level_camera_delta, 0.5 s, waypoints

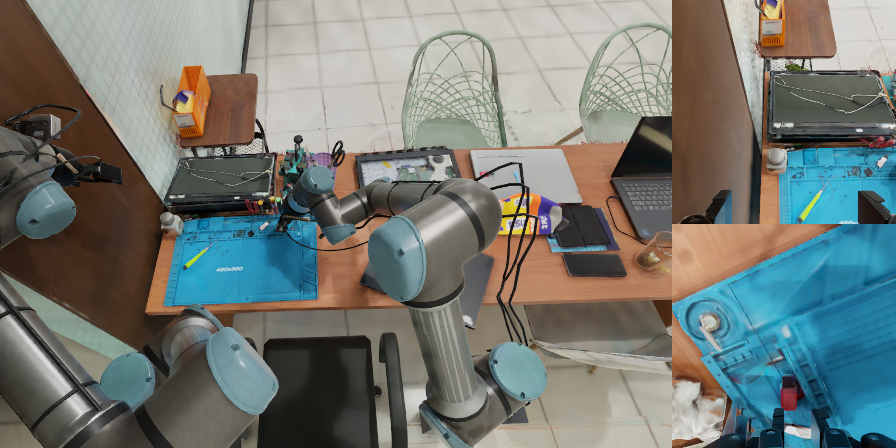R -188 1013 648, -43 89 17, -36 0 -93, 23. L -520 650 526, 1 88 47, 100 -2 2, 87. Camera 1070, -2 85 53, 100 2 0

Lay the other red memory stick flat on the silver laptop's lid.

R498538504498498495501 L500500500500500500501
